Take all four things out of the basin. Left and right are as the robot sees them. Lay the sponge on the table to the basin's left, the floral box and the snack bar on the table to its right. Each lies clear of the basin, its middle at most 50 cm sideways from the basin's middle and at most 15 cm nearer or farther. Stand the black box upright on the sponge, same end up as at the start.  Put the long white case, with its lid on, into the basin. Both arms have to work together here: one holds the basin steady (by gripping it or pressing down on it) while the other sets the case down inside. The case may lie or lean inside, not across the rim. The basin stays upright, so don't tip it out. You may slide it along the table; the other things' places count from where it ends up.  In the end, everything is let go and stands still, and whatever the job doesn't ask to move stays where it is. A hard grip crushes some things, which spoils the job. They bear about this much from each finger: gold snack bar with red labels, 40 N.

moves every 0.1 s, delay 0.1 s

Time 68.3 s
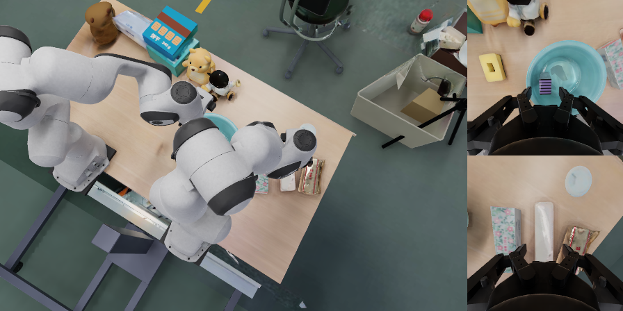C576 R553849328500600499600500501080e491697295 L467828358500600500581500442062e375694346

hold
R501504500501500500492 L499504500
R501509500501500501492 L499508500500499500500
R503519501501500501494 L500519499
R504530501 L500528498499498500500
R505534501 L502530498
R505535499 L503529499
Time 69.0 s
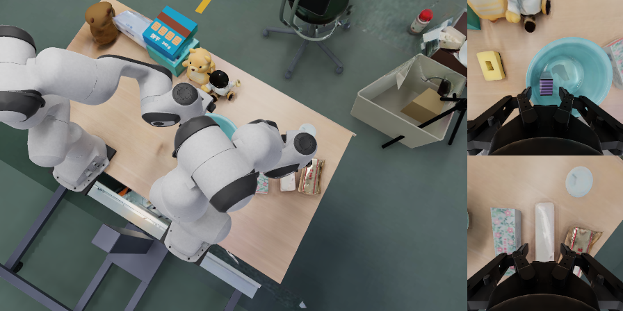C576 R552851329499600502600501500072e492698297 L466832357498600499582501443062e378695346

R506530499 L503523500
R507524500 L504517500
R507518502498500500460 L504509500501501497460
R507513503499500500460 L505504500501501497460
R506510503499500499460 L505501500501501496460
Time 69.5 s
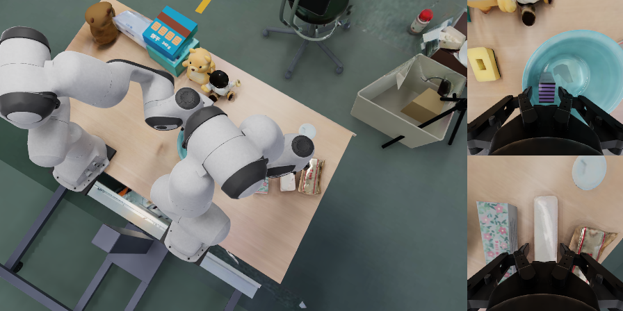C576 R552858328499600501600501501064e497701303 L466840357497600499583502444054e384696346

R506509503500500499460 L505501501501501496460
R505509503499500500460 L504501501501501496461
R504509502499499500460 L503501501501501497470
R504509502499499500460 L502501501501501498472
R504509502 L500501501500501498472
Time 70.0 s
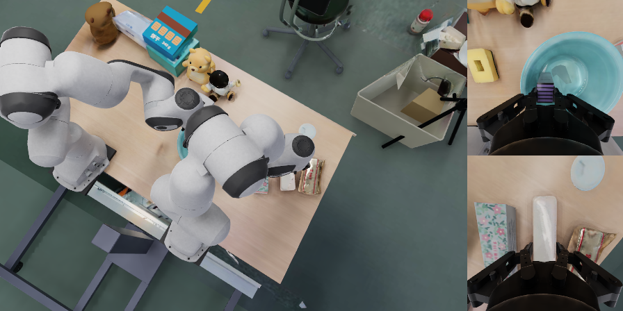C576 R553858328500600501600500501051e497701304 L467839357499600499583500444028e385696346

R503509501 L499501501500500499473
R503509501 L498502501
R503509501 L498502501
R503509501 L497502501
R503509501 L497502501
R501505499 L497498501
R499501498 L496494500
R498491498 L495484500
R498481497 L495475500
